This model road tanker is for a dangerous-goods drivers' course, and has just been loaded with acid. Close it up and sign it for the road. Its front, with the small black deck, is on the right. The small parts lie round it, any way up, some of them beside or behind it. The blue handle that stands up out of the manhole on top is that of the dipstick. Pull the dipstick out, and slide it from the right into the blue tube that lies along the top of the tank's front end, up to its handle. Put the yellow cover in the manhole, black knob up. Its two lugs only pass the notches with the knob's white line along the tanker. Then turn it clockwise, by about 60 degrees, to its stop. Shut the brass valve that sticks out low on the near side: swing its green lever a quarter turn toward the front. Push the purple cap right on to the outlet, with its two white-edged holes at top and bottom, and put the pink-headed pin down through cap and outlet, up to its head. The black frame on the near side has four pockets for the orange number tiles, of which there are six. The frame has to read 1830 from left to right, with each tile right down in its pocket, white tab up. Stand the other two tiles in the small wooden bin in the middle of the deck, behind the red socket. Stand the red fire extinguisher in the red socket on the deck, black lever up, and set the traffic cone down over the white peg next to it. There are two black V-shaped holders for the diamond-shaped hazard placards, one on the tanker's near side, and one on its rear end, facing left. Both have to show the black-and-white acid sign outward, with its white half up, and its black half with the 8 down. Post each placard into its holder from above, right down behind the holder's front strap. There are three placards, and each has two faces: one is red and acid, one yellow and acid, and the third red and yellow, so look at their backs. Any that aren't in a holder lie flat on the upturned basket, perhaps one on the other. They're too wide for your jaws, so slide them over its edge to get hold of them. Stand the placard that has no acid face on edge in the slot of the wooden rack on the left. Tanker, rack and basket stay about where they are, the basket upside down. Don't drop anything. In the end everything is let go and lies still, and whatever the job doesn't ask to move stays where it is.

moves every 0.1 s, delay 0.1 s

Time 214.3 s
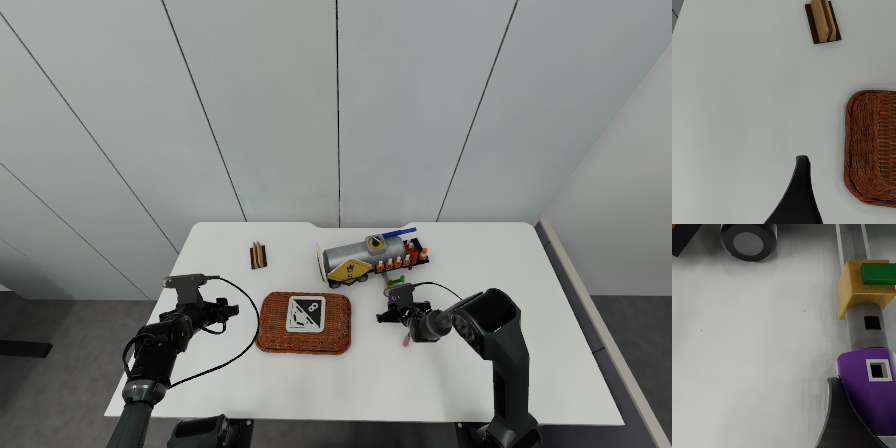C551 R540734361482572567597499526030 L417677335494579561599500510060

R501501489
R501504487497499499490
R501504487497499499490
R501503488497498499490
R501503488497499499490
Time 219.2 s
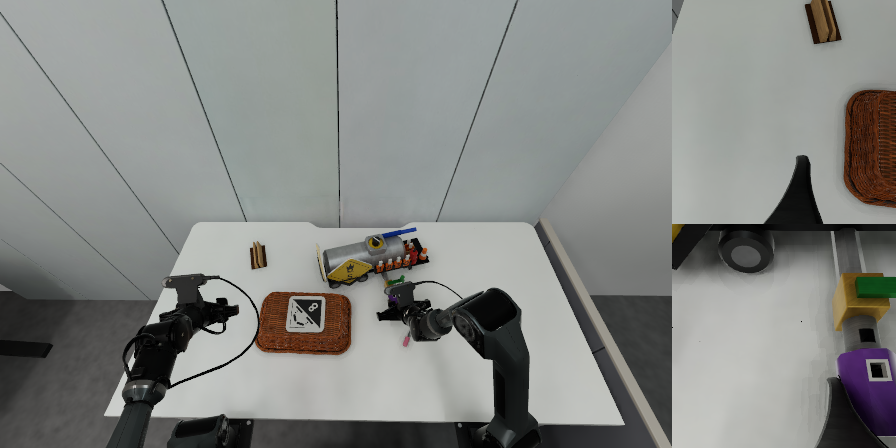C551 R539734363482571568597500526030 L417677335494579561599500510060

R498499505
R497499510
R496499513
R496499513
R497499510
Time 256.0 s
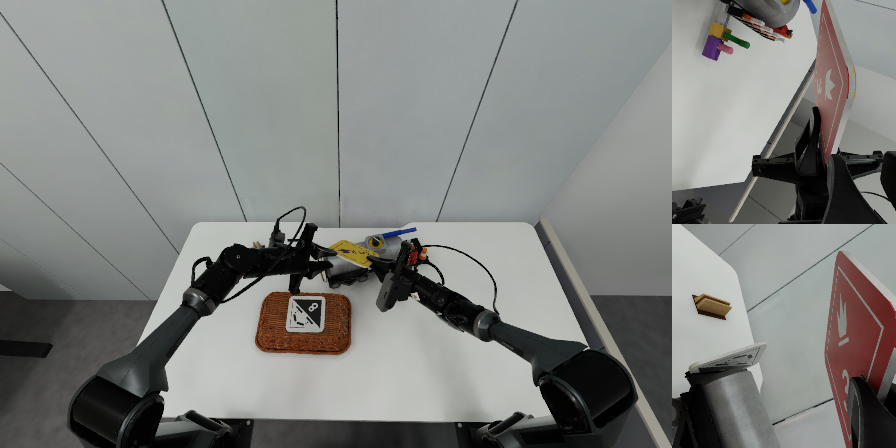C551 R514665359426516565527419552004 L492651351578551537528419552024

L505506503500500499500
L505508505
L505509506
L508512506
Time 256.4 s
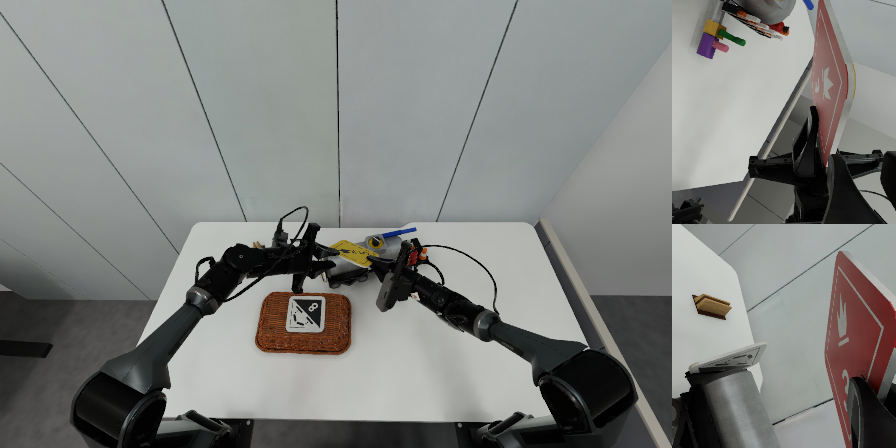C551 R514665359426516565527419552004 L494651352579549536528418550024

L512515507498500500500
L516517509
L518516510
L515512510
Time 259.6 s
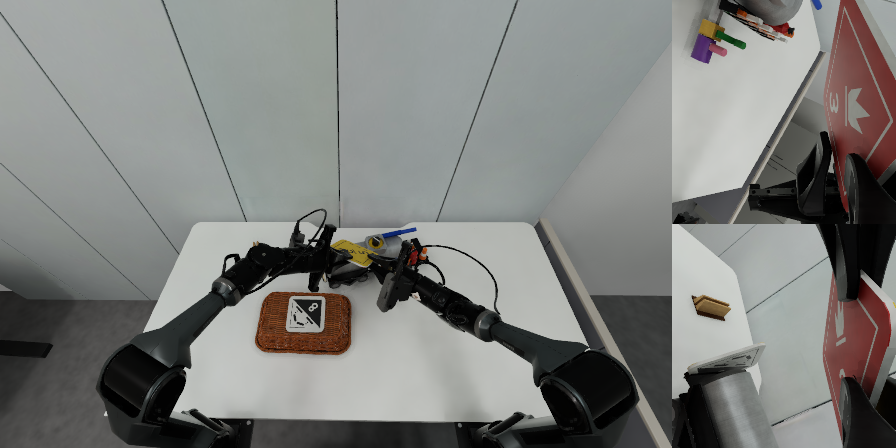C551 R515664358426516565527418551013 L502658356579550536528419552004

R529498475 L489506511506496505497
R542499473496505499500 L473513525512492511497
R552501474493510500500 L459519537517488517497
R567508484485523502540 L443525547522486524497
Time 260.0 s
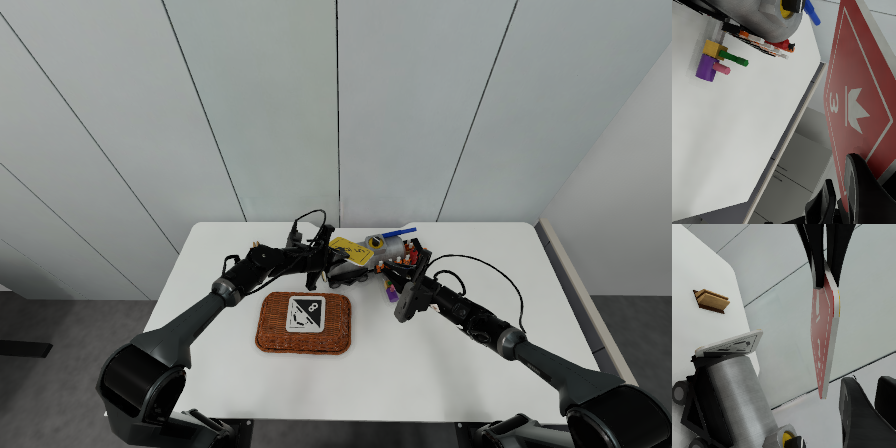C551 R525661351428516567529419550013 L498661360575552542531417547004

R577515494479534504540 L435528551524485529497
R580521499474541508532 L429531551524485533497
R580524499472543512513 L427533549522486535497
R575526494471542516500 L426535545520488537497
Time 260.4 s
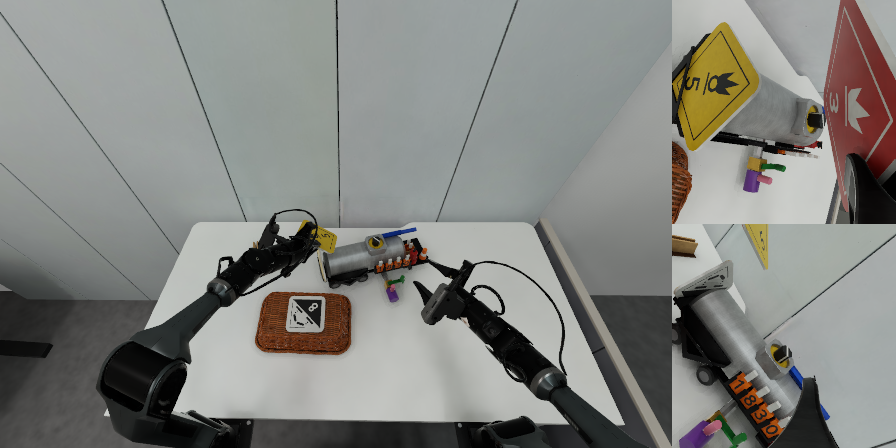C551 R549663348454527585552431550058 L478670376550557565549419533004

R570526489470541518500 L426534543519489539497
R562526483470540520500 L425535540518491541497
R556524480470539522500 L425535538516492542497
R547522476471537524500 L427538535514494543497
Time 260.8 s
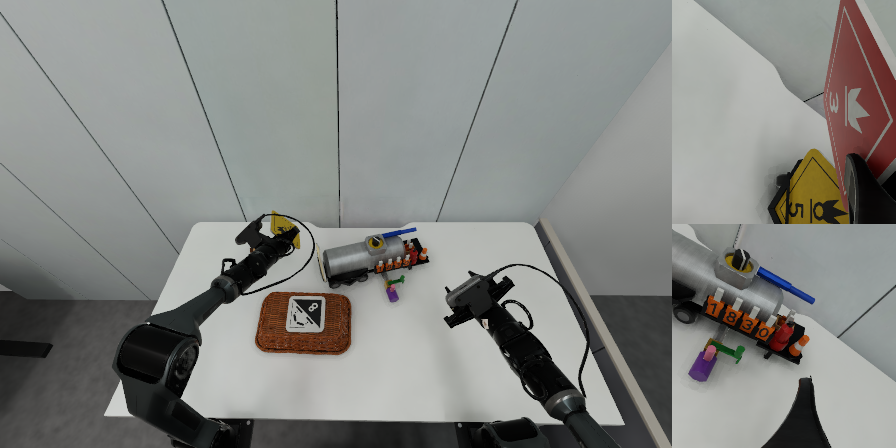C551 R568670345484546587580454539060 L458681388522557579572436527004

R540521473472536525500 L428540533512496543497
R529518474475531522500 L435544527508498541497
R522515476478526519500 L441547523506500538497
R514512482484519514500 L458545514502501529497
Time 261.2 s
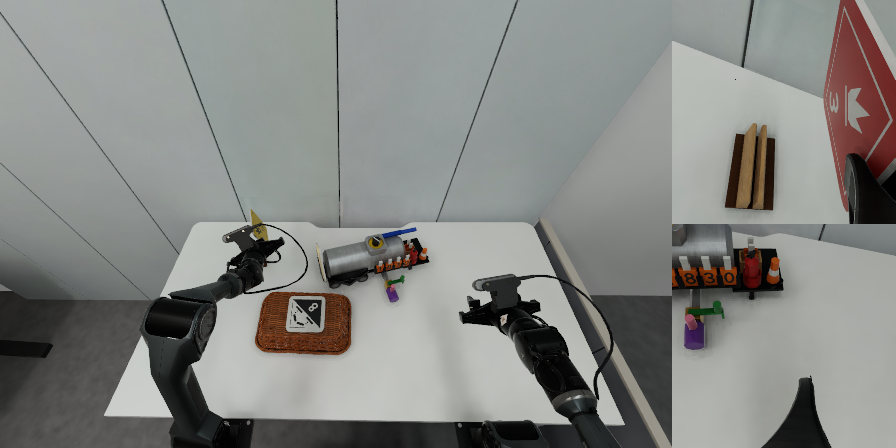C551 R583675336503570571599488507060 L432699399490551585594476525004

R509510487488513511500 L474541508499502520497
R504507493493507506500 L489528504499502511497
R502504496495504503500 L496516503500502506497
R500504498497501501500 L499503505502501503497
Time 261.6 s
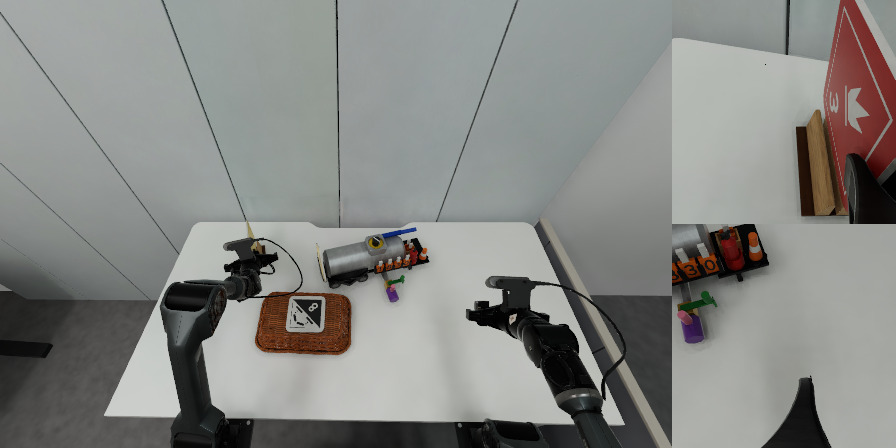C551 R586677332504577564600500494060 L423715400481552583597497524004

R501503499497501500500 L499495506503501502497
R501503499 L499492506504501502497
R501503499 L499491505504500501497
R501503500 L499492505504500501497
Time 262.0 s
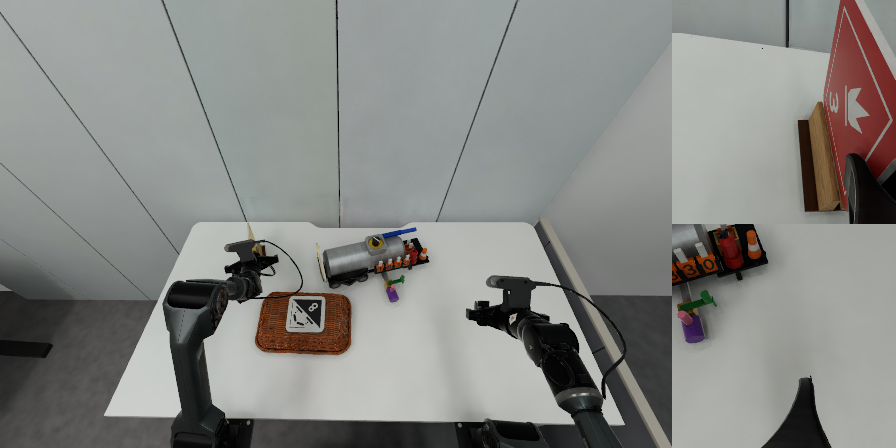C551 R586677332504578563600501492060 L423717400481553583597498524004

L499492505504500501497
L500493505503500501497
L500495503
L500498502
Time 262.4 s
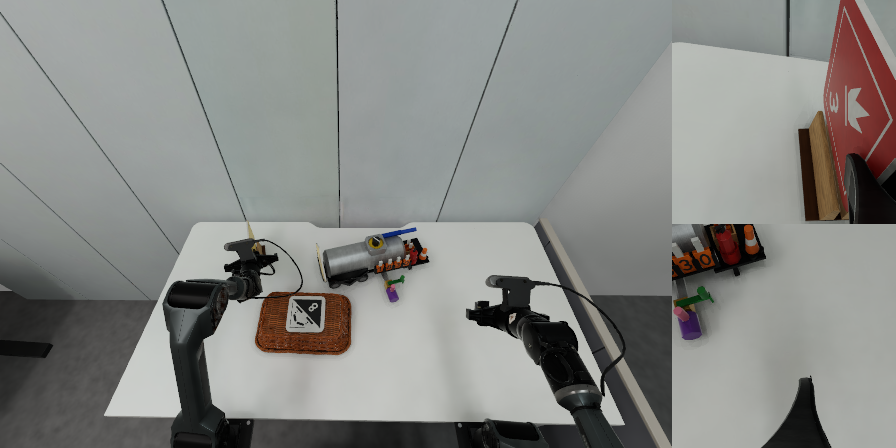C551 R586678332505578562600500492060 L422716401480550584597499524004

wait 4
L501502499
L502504499
L502505498499501500497
L502506498
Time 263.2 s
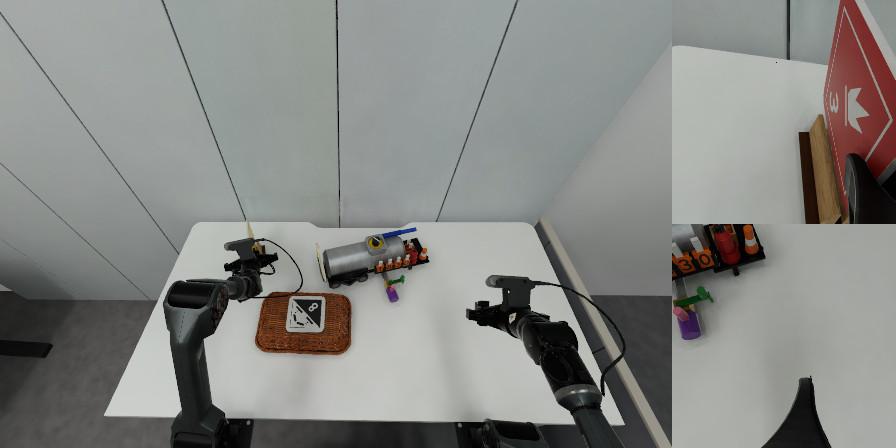C551 R586678332505579562600500492060 L422716401480550584597499524004

L502507498
L502508497498500500497
L501508497
L501507497
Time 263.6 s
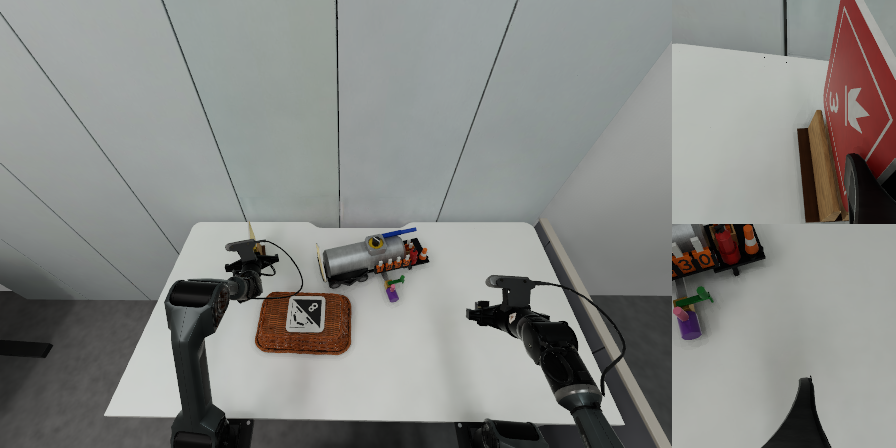C551 R586678332505579562600500492060 L423717401480550584597500523004

L501511498
L501515498
L501519499
L501521499
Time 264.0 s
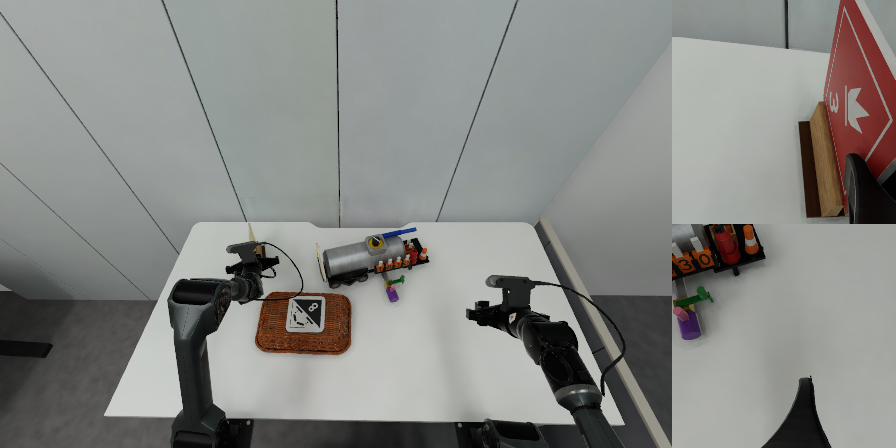C551 R586678332505579562600500492060 L423720401480551584597501523004

L502516500
L502510500
L501504501
L501502500
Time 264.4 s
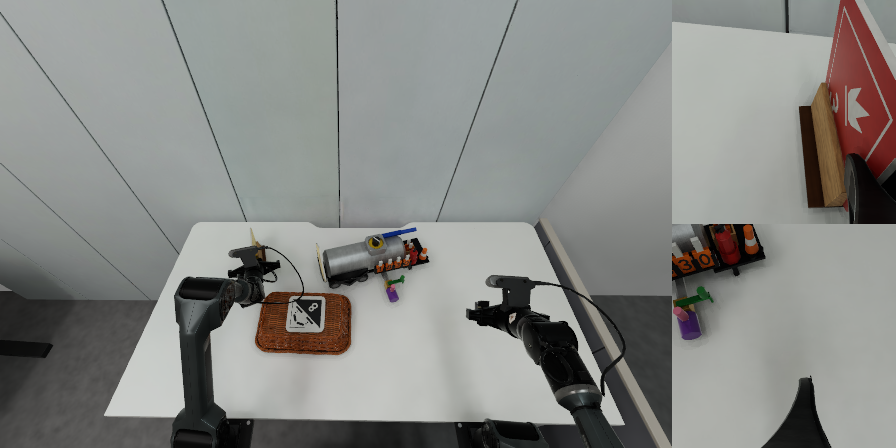C551 R586678332505579562600500492060 L423725400480551584597501523004

L501502500
L501502499
L501502499
L501502499
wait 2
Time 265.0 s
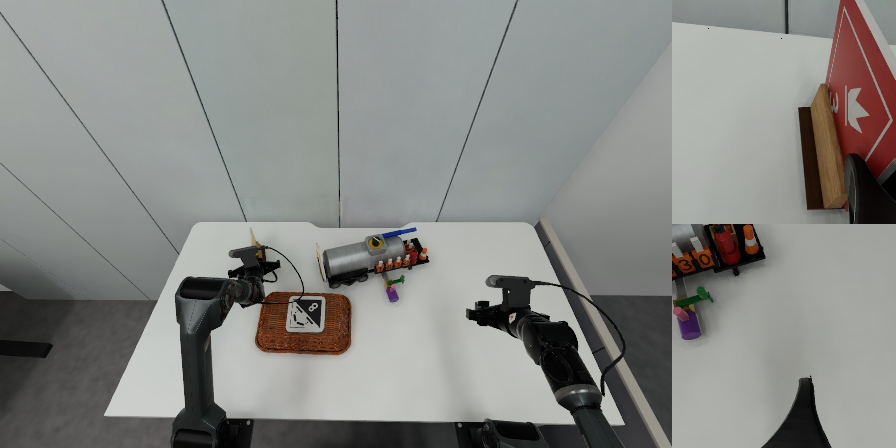C551 R586678332505579562600500492060 L423725401480551584597500523004

hold
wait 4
L501501499500501500514
L501501499500501500509
L500501499500500500506
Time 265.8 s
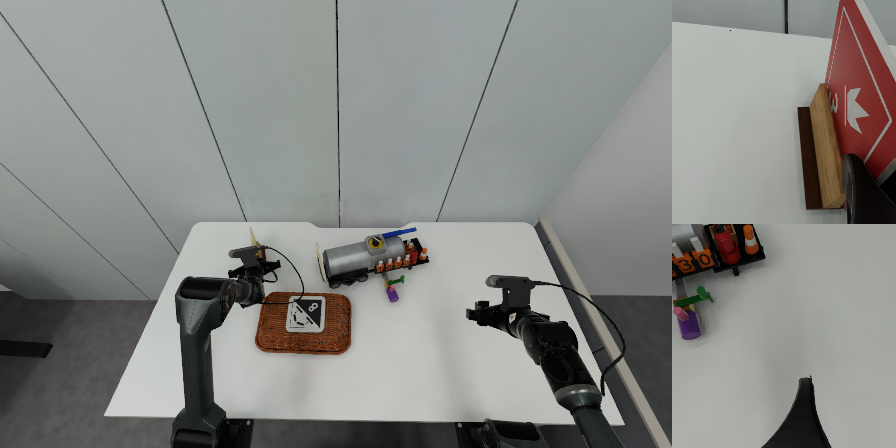C551 R586678332505579562600500492060 L423726401480551584597500523010

hold
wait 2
L501497493
L503494487
L506486476
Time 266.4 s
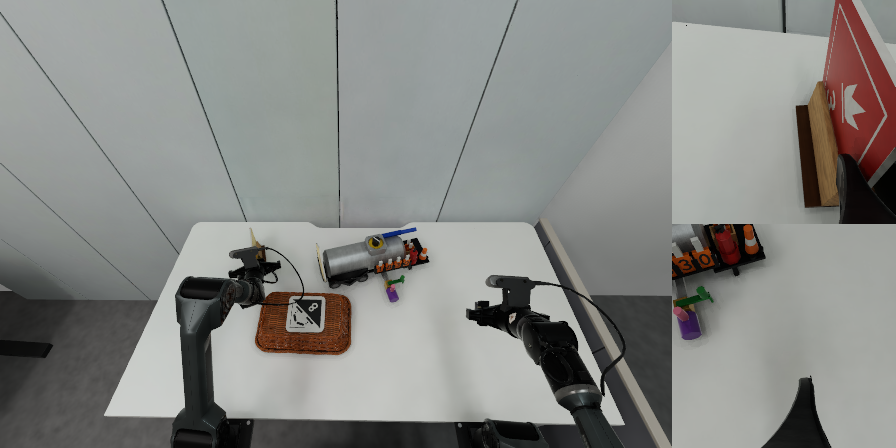C551 R586678332505579562600500492060 L423726400481551584597500522014

L507477470
L522472469500503493500
L536471471498506487500
L557473473493512479517
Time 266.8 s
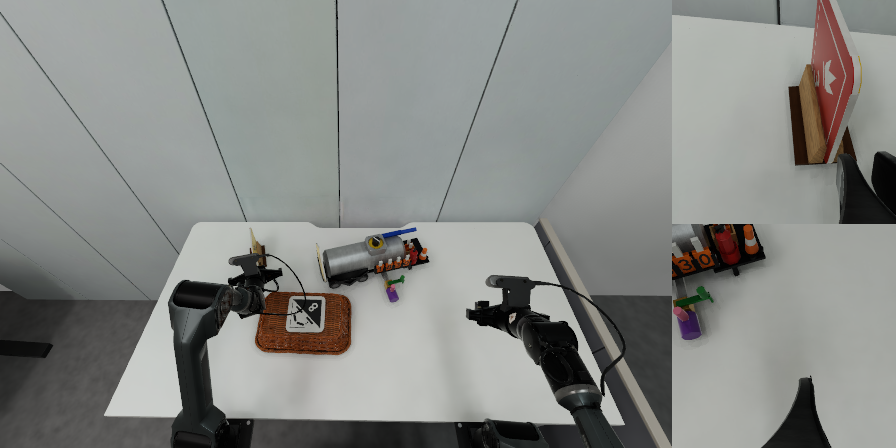C551 R586678332505579562600500492060 L428721390484553584598498521014

L573477473488517475517
L581481470482519477510
L582482465478519480500
L577480462475516489500
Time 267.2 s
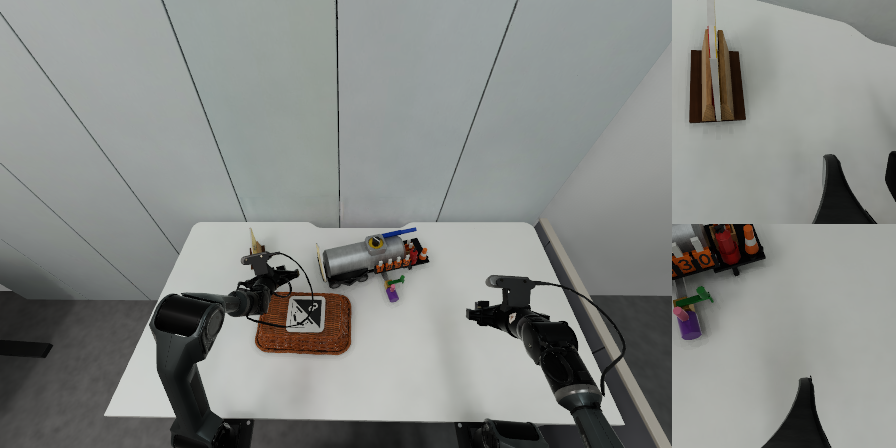C551 R586678332505579562600500492060 L450713381512564576596474507030

L570476462475514497500
L556476466479510504500
L533478477487502508500
L525474481491498515500
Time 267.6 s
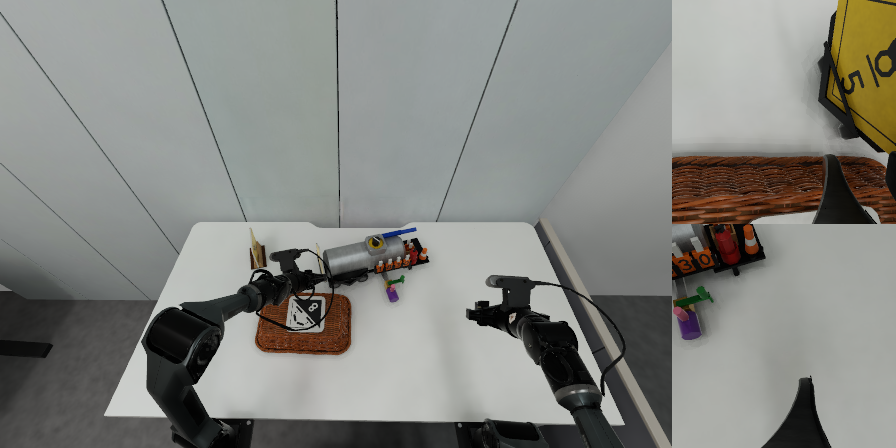C551 R586678332505579562600500492060 L472708370527579555595469498030

L521463490500490520500
L522452494506485523500
L515451505515480520500
L507457512519479517500
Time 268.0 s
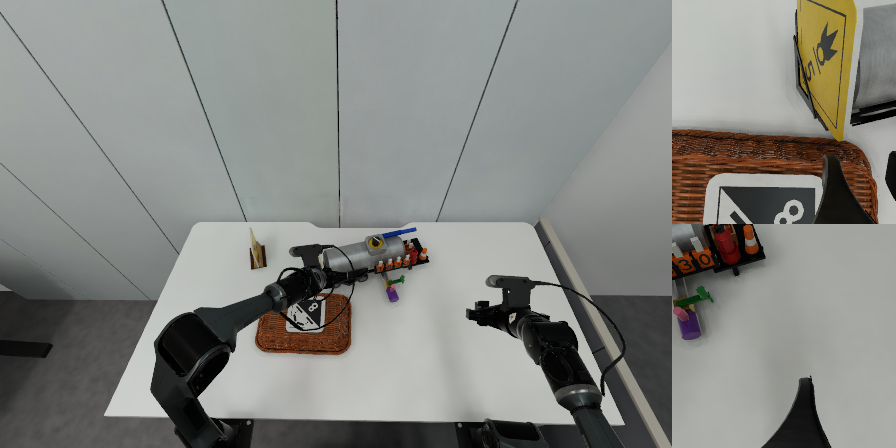C551 R586678332505579562600500492060 L482698365509585553599487504030

L499477520517482511500
L494492525514486507500
L492502523508492504500
L492506519504495503500
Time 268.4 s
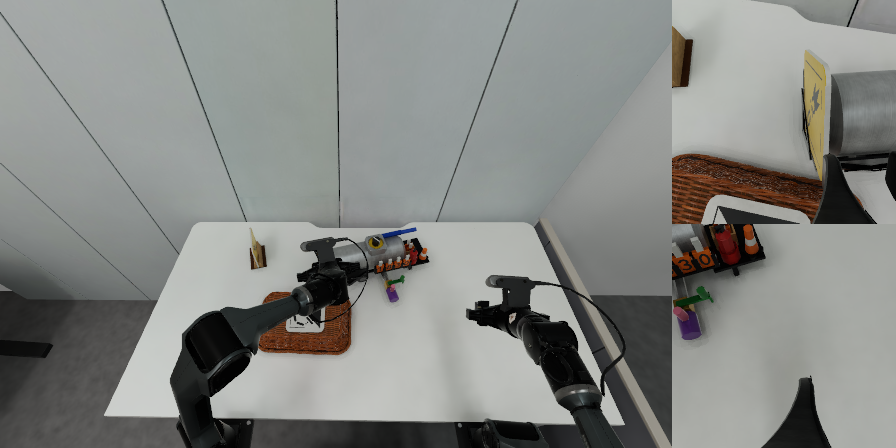C551 R586678332505579562600500492060 L486690371487573568598498521030

L492502513502497502500
L494498508502498501500
L496495505
L497495504
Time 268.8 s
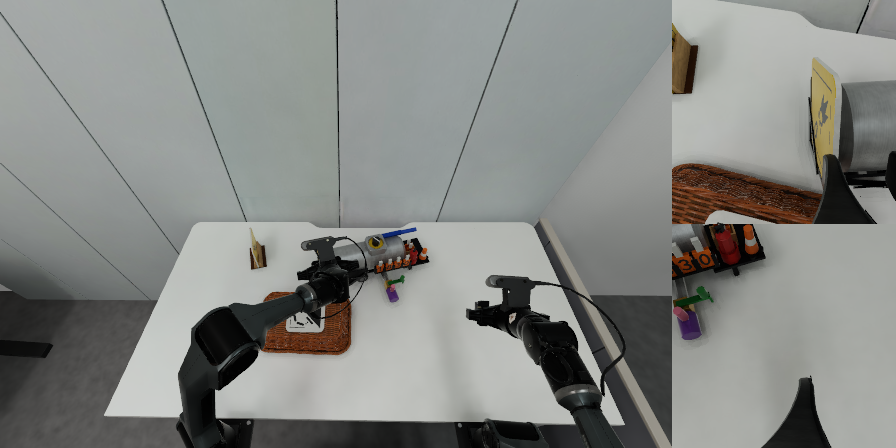C551 R586678332505579562600500492060 L485692374485571568597499522030

L496495504
L496496504
L496496503
L497497502
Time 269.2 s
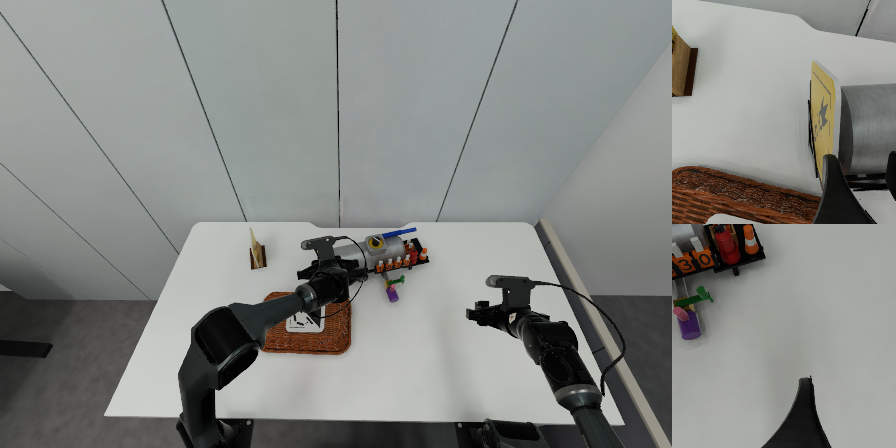C551 R586678332505579562600500492060 L485692374485571569597499522030

L498498501
L498498501
L498499500
hold
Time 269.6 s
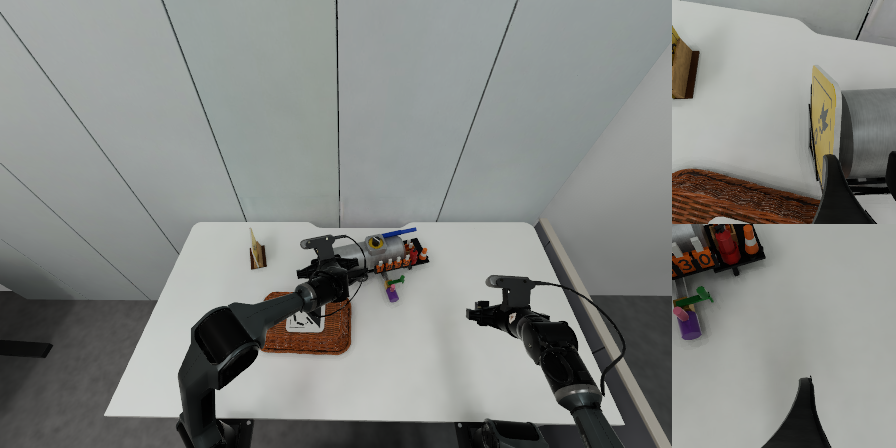C551 R586678332505579562600500492060 L484691375484570569597499523030

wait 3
L498504504
L497508508
L496515514
L498521518
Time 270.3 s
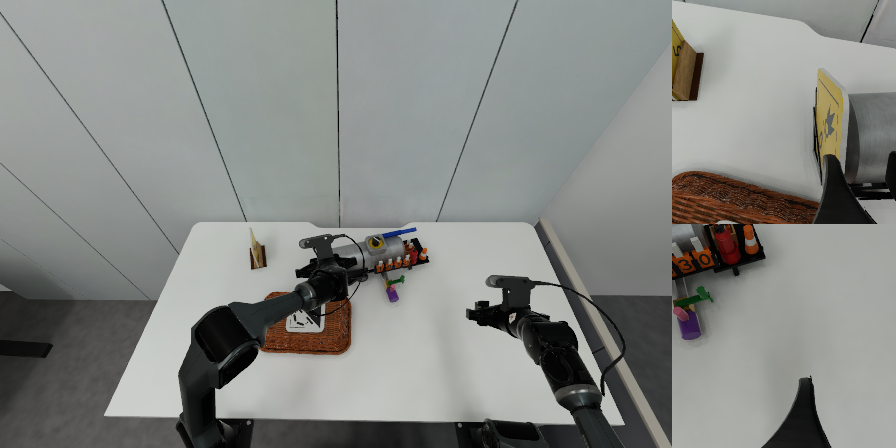C551 R586678332505579562600500492060 L483692376483570569597500524030

L499521519
L500520518
L502515514
L502512511
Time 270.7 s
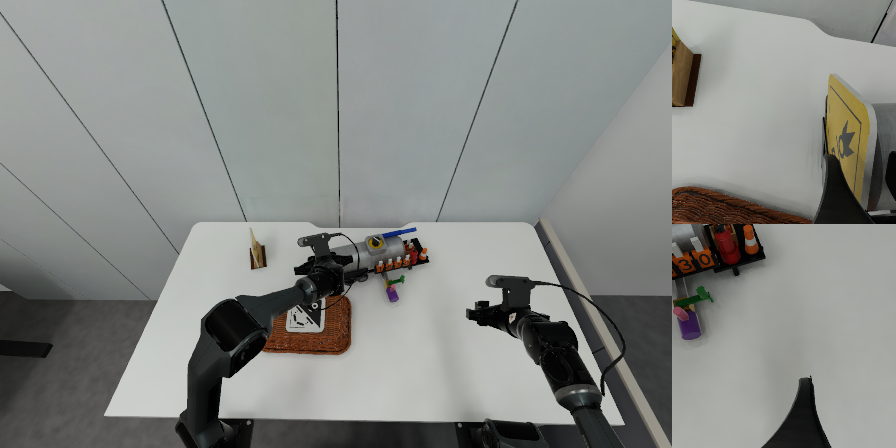C551 R586678332505579562600500492060 L481698382482570569597500525030

L503508507
L504505504
L504503502
L504502501
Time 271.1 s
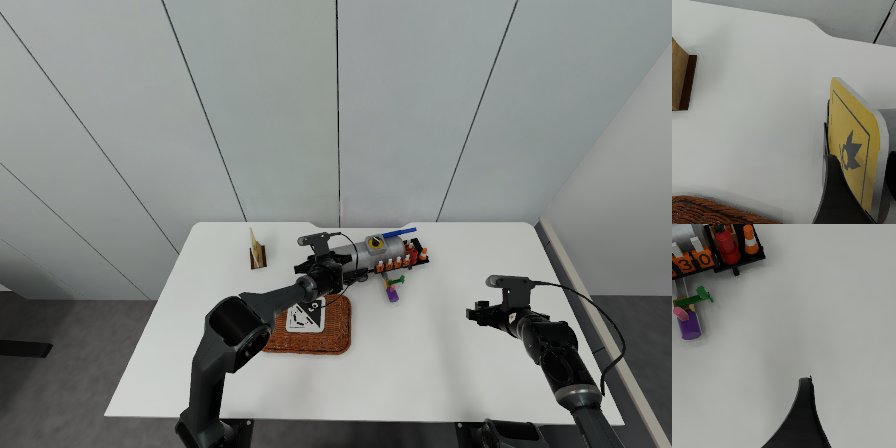C551 R586678332505579562600500492060 L480701384482570569597500524030

L504502501
L504502501
L503502500
L502502500
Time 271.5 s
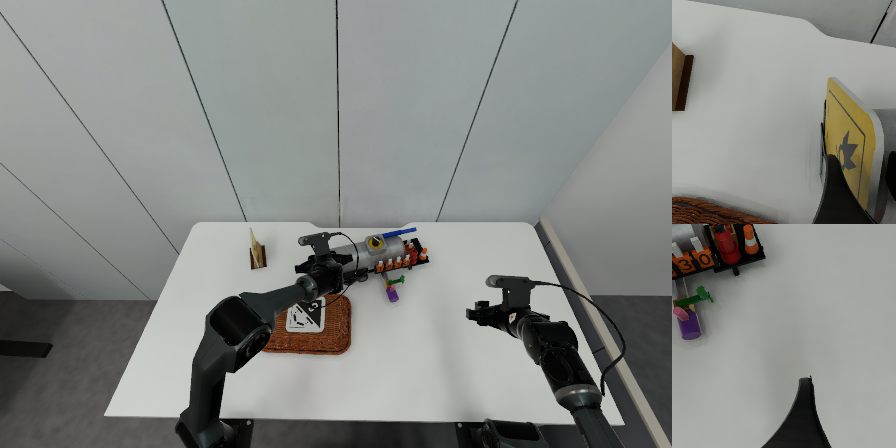C551 R586678332505579562600500492060 L481701384483570569597500524030

L501501500499500500470
L500500500500499500470
L500500500500499500484
hold
